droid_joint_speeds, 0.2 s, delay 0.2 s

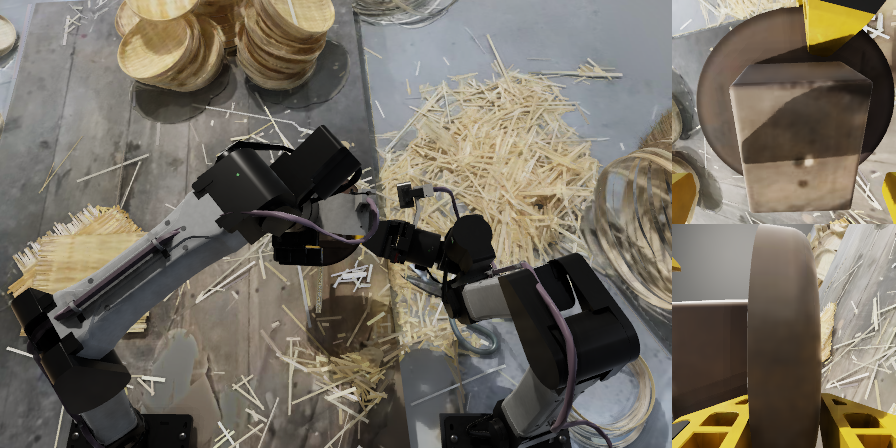R joints 18 103 28 76 -55 64, 309 -64 244, 28 96 2, 43 -11 -90, 27. L joints -51 107 115 -76 -14 46, 298 8 332, 41 -13 -90, -91 4 -42, 93. Camera -29 -39 984, 43 1 -90, 1 -100 -1

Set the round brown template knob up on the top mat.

[0.00, 0.00, 0.00, 0.00, 0.00, 0.00, 1.00, 0.03, 0.01, -0.31, 0.32, 0.01, -0.05, 0.00]
